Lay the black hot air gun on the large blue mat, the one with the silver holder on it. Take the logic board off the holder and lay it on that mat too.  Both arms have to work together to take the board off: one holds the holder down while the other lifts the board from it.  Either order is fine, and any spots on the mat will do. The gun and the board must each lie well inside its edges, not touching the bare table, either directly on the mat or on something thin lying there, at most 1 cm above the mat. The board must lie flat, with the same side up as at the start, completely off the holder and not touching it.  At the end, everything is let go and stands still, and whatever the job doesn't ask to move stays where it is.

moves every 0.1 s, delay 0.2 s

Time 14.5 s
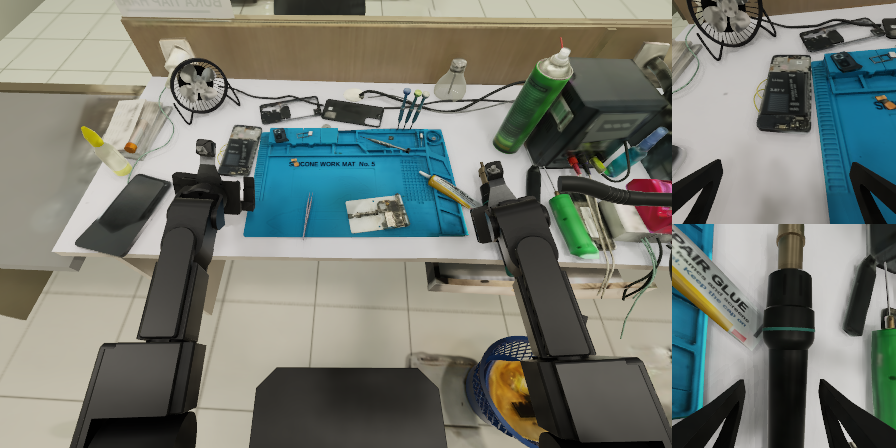C560 R581638329533580551592460503056e581608228 L438628349493554584599512500099e432609232

R507507498
R507507497
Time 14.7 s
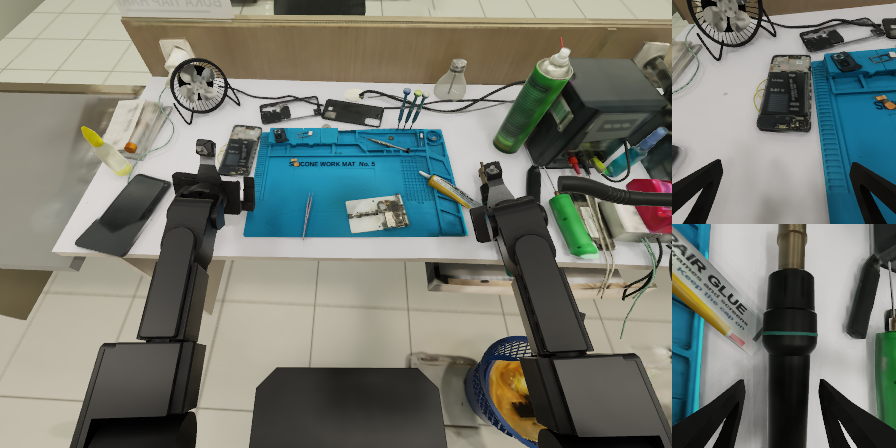C560 R582638330533580550592460503056e581608228 L438628349493554584599512500099e432609232

R507507497
R507507497498500499466
R506505498498500499466
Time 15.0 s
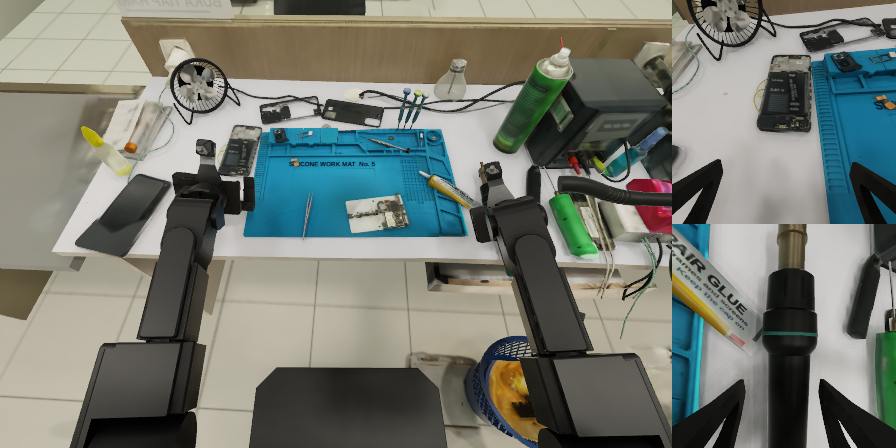C560 R582639329534580550592460503056e582608228 L438628349493554584599512500099e432609232

R504504498499500499479
R500504498499500500484
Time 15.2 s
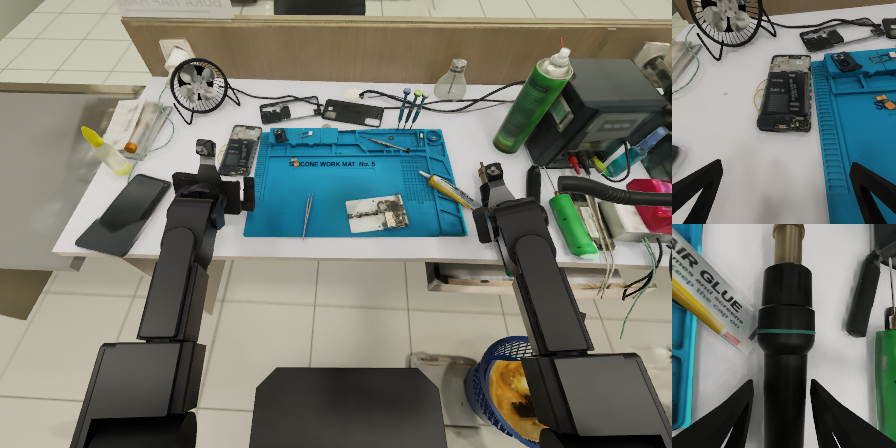C560 R584639329535580549591459503039e582608228 L438628349493554584599512500099e432609232

R500504498499500500484
R499504498499500500484
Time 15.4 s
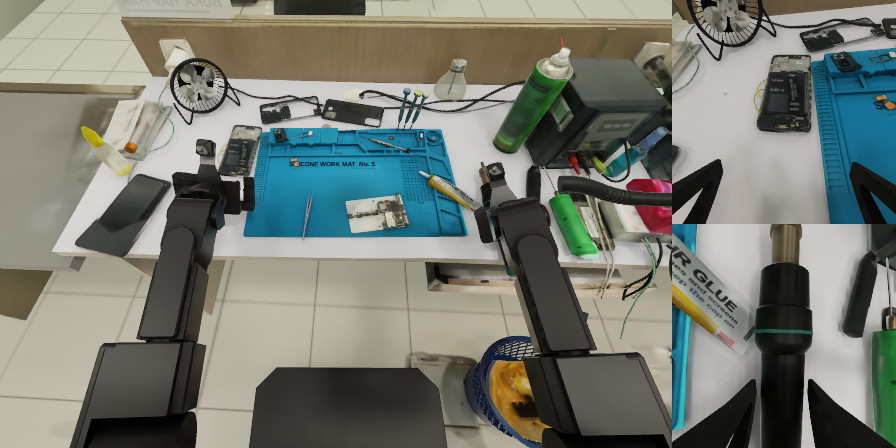C560 R584639329535580549591459503039e582608229 L438628349493554584599512500099e432609232

R497496498
R495487498
R483475502500497500490
R470466508502493501490
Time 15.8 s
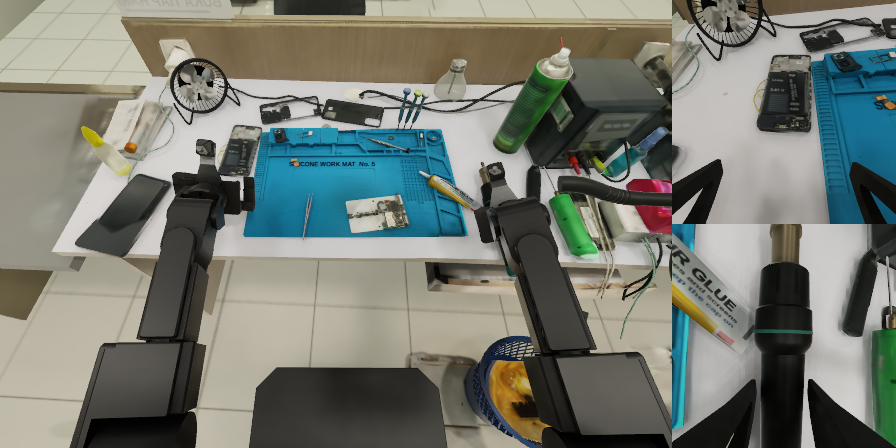C560 R584639329535581547591459503039e582608229 L438628349493554584599512500099e432609232

R461463520505486501490
R463464528508483502490
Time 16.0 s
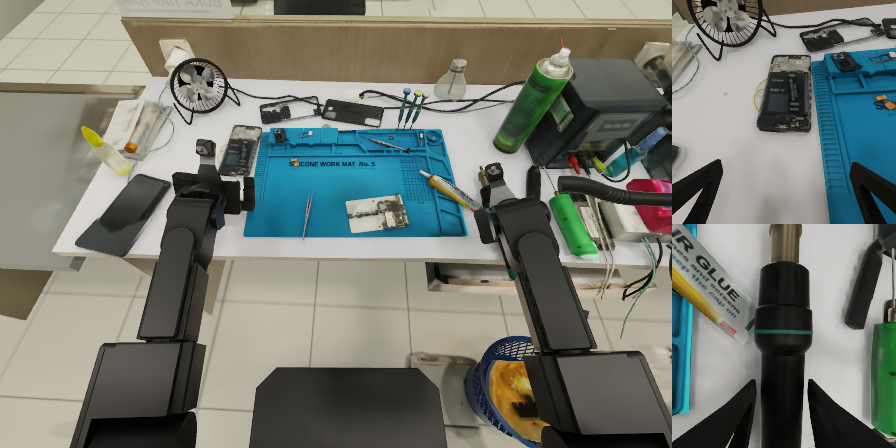C560 R581638327535583543591458508039e582607230 L438628349493554584599512500099e432609232

R475470523508488501490e496499515
R483476517506491500490e497500511
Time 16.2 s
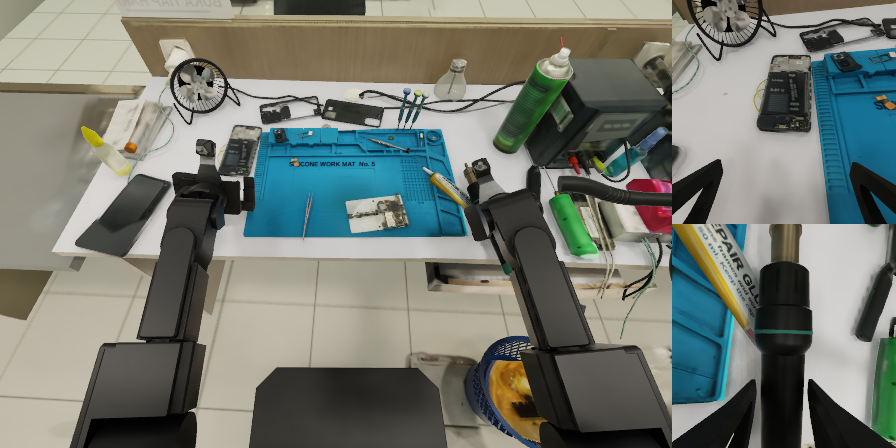C560 R573634331527583548590460518039e582607233 L438628349493554584599512500099e432609232

R483478515505492501490
R482476517505491501490
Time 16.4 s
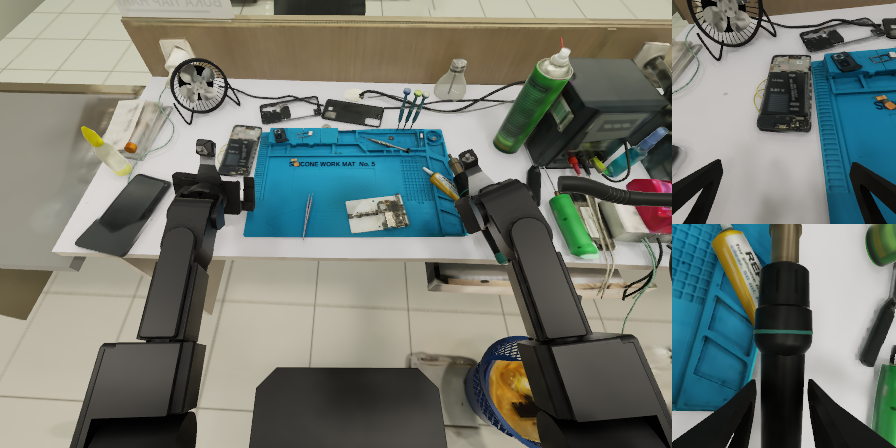C560 R571633333525583550588459524039e582607235 L438628349493554584599512500099e432609232

R482478517505492501490
R486481513505494501490
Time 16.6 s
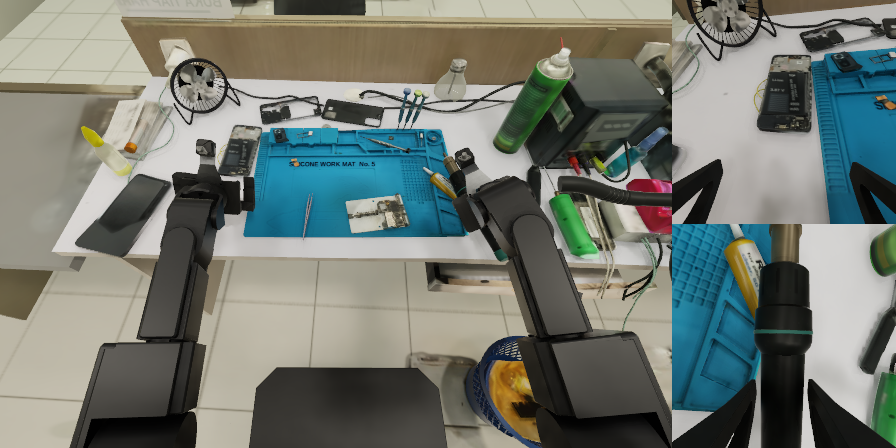C560 R568631335521583552587460528039e582607236 L438628349493554584599512500099e432609232

R490484511504495500490
R491485510504495500490
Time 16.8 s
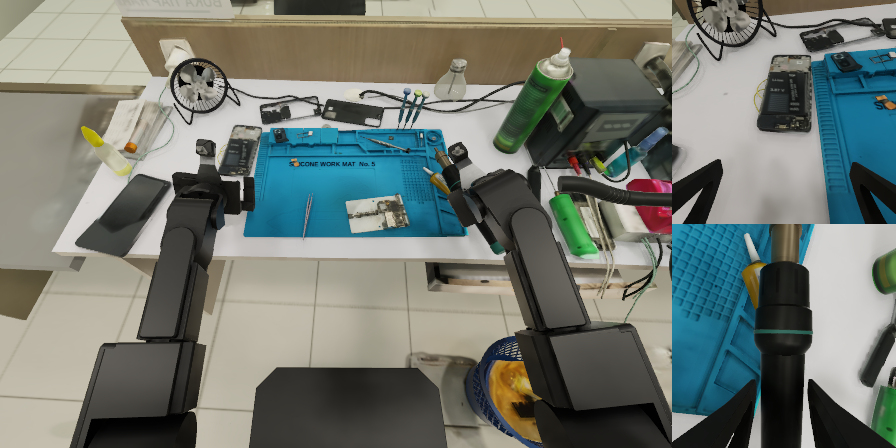C560 R565630337519583553586460531039e582606238 L438628349493554584599512500099e432609232

R491484510504495500490
R492485510504496500490
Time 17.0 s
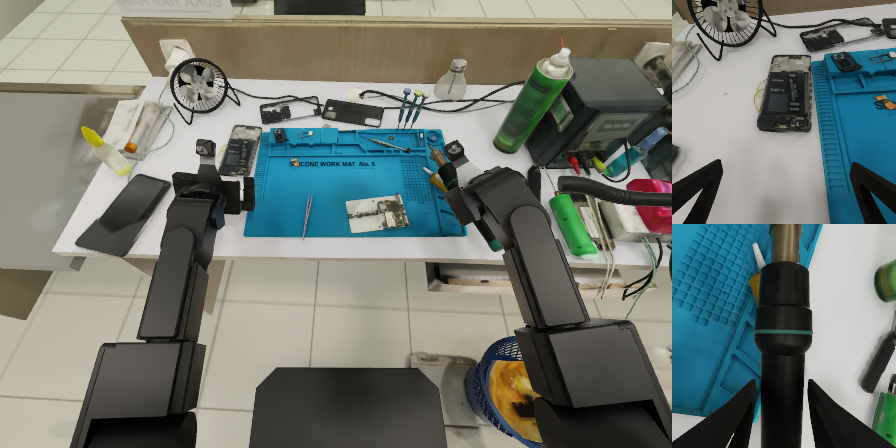C560 R564629337517582554585460534039e583606239 L438628349493554584599512500099e432609232

R492485510504496500490
R494486509504497500490
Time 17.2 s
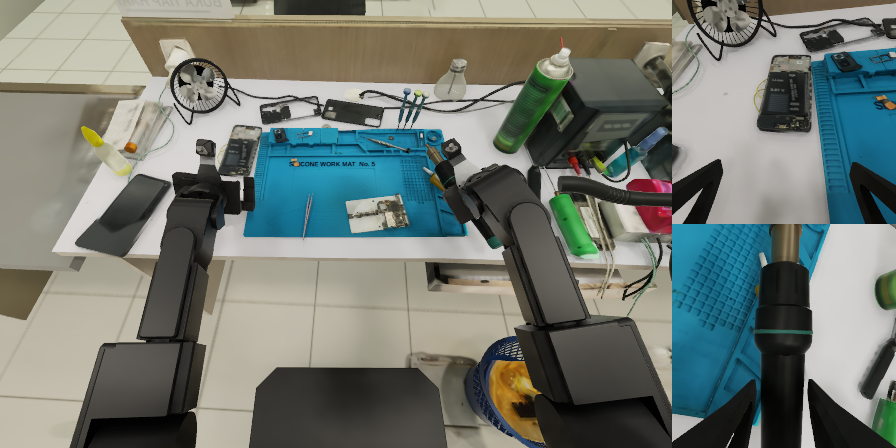C560 R562629338516582555584460536039e583606240 L438628349493554584599512500099e432609232

R496486507504498500490
R498487506503499500490
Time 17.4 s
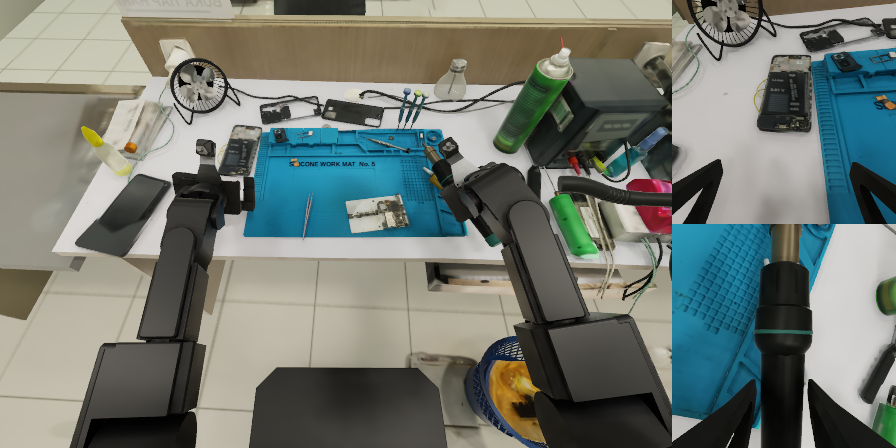C560 R561628339515582555584460537039e583606240 L438628349493554584599512500099e432609232

R498488506503499500490
R498487506504499500490
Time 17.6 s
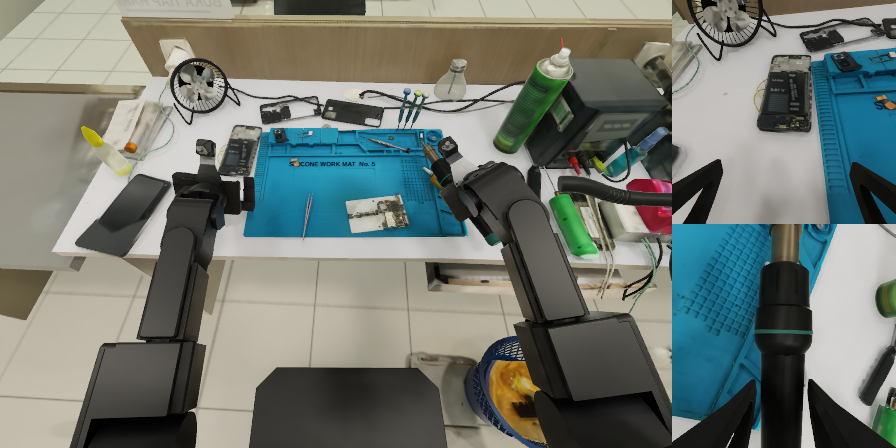C560 R561628339515582555584460537039e583606240 L438628349493554584599512500099e432609232

R498487506504499500490
R498490504
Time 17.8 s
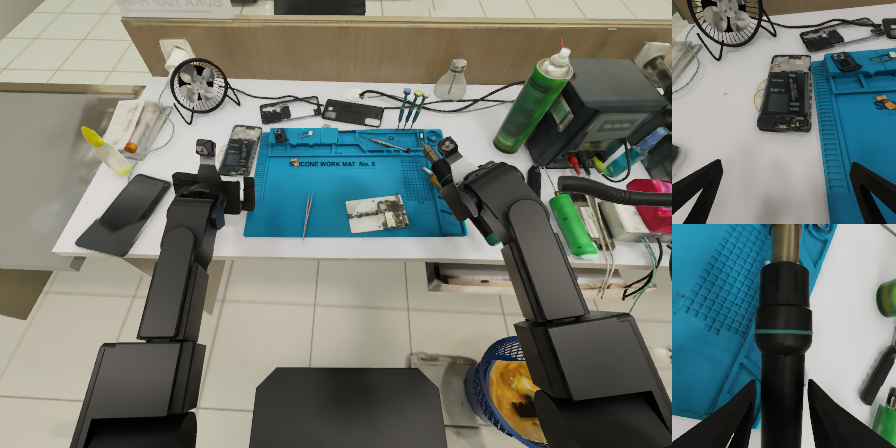C560 R561628339515582555584460537039e583606241 L438628349493554584599512500099e432609232

R498491503
R498492502
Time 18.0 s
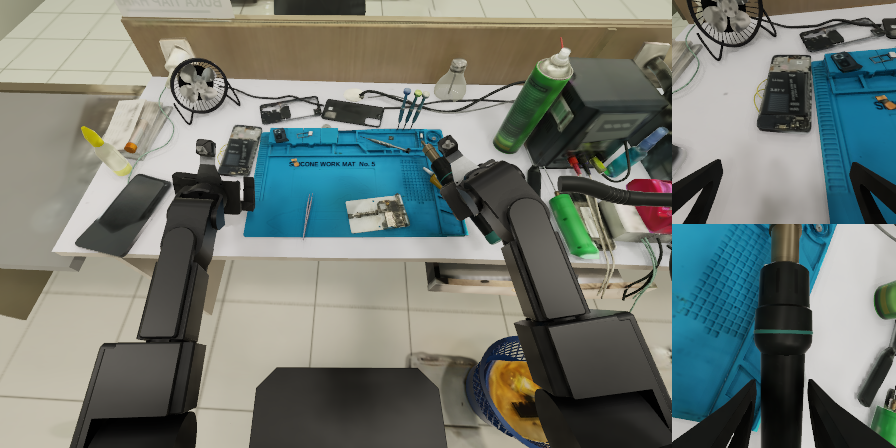C560 R561628340515582556584460537039e583606241 L438628349493554584599512500099e432609232

R499494502
R499497501
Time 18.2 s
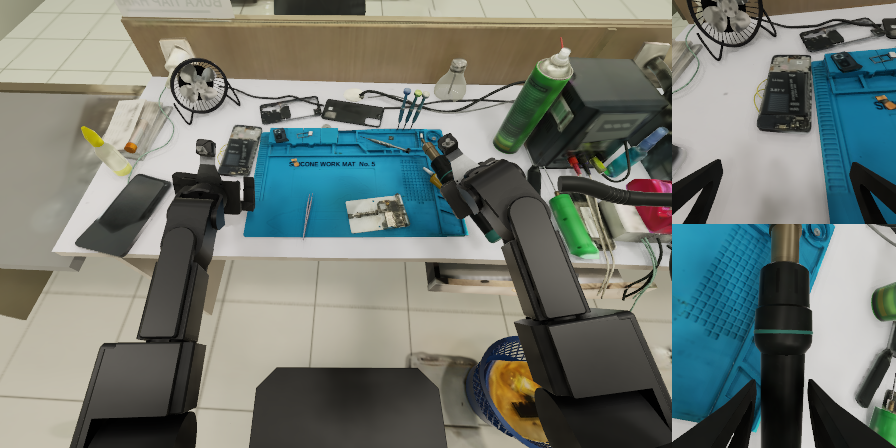C560 R561626340514581557583459537039e583605241 L438628349493554584599512500099e432609232

hold
hold
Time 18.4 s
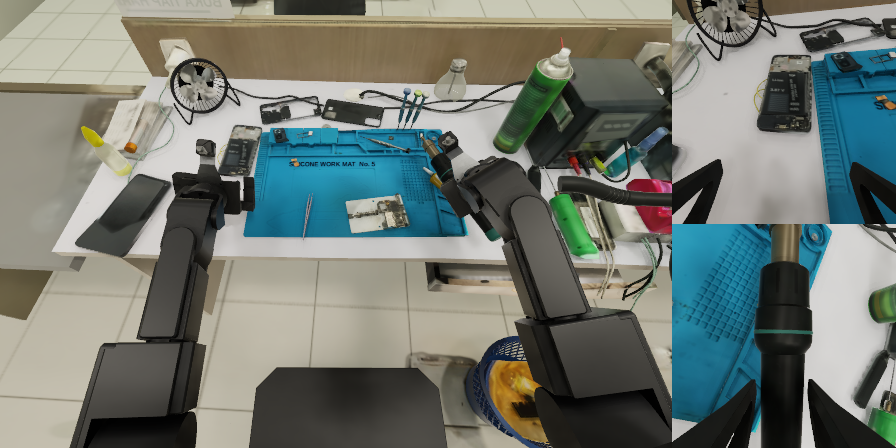C560 R561626340514581557583459537039e583605241 L438628349493554584599512500099e432609232

hold
hold
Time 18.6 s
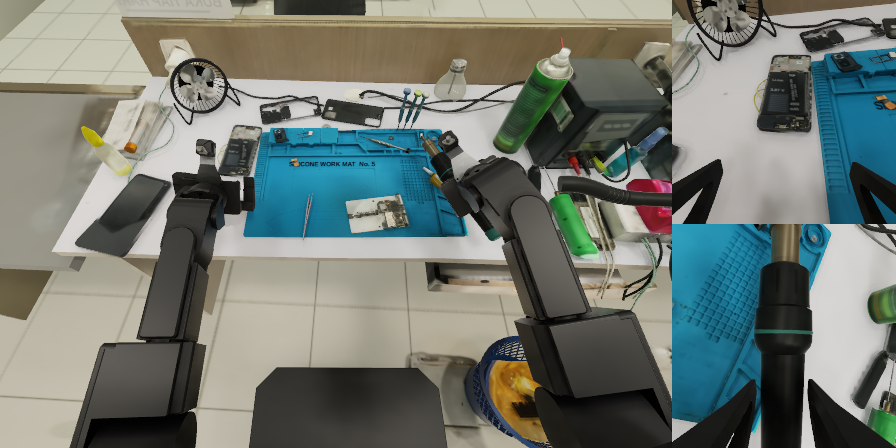C560 R561625340514581557583459537039e583605241 L438628349493554584599512500099e432609232

R494501502500496500490 L505500499500501500500
R489501505500492500490 L510500498500503500500
R481501510499488500490 L521499495499506499488
R478502513499485500490 L530500491499508498488
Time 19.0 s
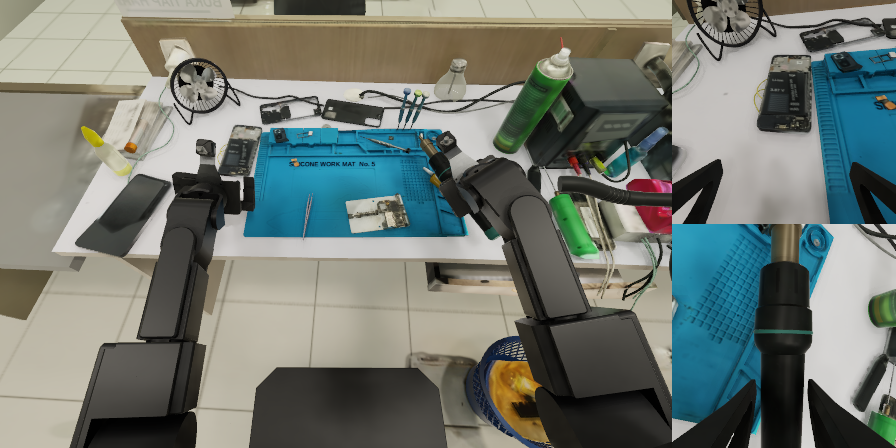C560 R558625341511580559581459542039e584605242 L439628349494554584599512500099e432609232

R477505514499483500490 L538501488499510498482
R480509511497484499490 L541504485498511498490
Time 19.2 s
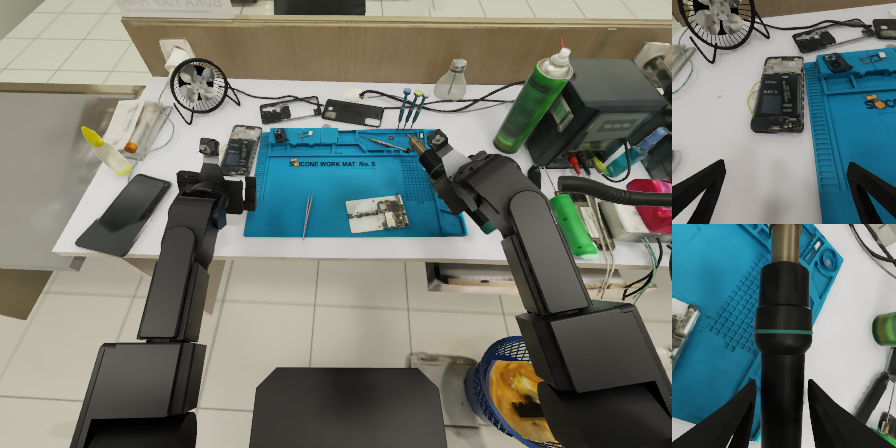C560 R553623344503579561576458550039e585604245 L443627349498554584599512495086e432609231

R490511507497491499490 L531503489498508498494
R488508509498491500490 L532502490498507498489
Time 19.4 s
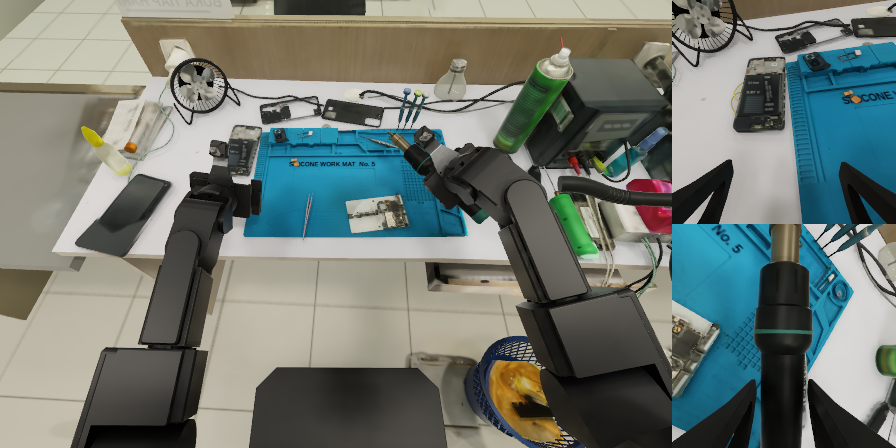C560 R548624346496579561568458560039e586602249 L449628346504555584598512487076e432609230

R483509509497487500490 L538503488498509497489
R488508508497491499490 L535503489499508497494
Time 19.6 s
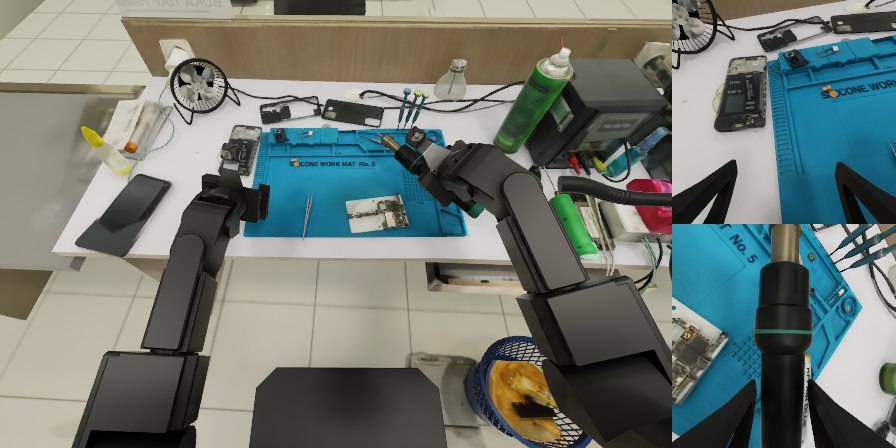C560 R545624347492579561564458564039e587601252 L452627345507556583598512484071e432609229

R489506510498491499490 L535505488498508497490
R483510509498487500490 L539504488498509497490
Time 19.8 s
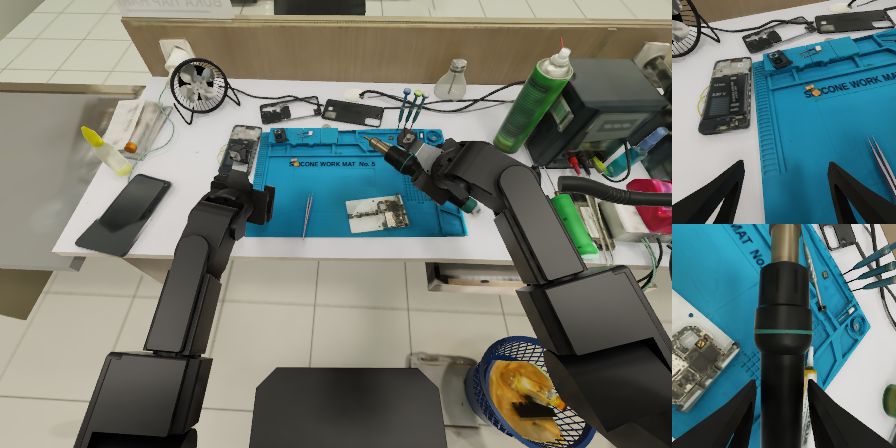C560 R541624349487580559558458570039e587599255 L459628343513556582597511477065e432609229

R488509508498491500490 L534503490499507497494
R489507509498491499490 L536504489498508496489
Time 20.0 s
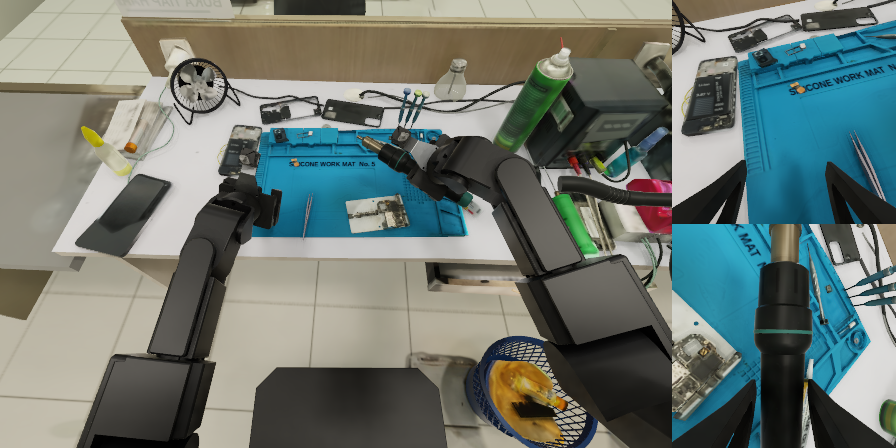C560 R537624351480579558551458575039e588598258 L464628342518557580595510472054e433609229

R484509508497487499490 L539505487498510497489
R489508509497491499490 L533504489498507497493
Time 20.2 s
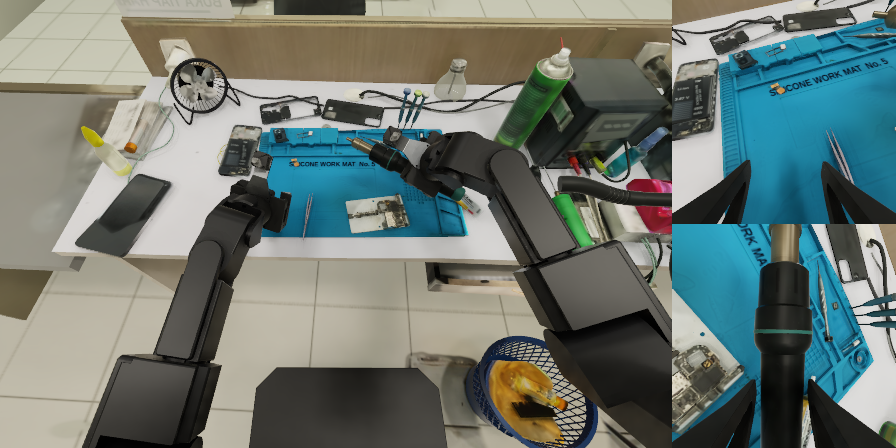C560 R534624352476579557546457578039e588596262 L469629340522557579594509468050e434609229

R488506511498491500490 L534505488498507497490
R482509509497487500490 L540505487498509497489
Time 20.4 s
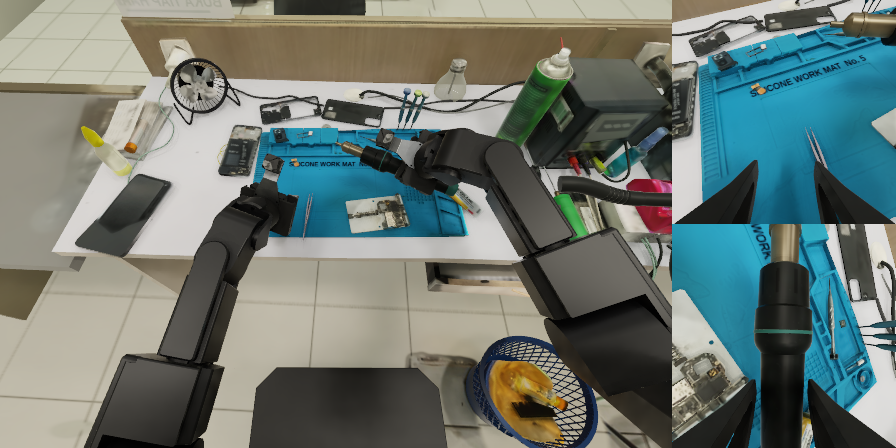C560 R531624354473579554538457582039e588594266 L474629339527558577592508462043e434610229

R488509509497491499490 L535504488498508497494
R487507512498492499490 L536505488498508497489
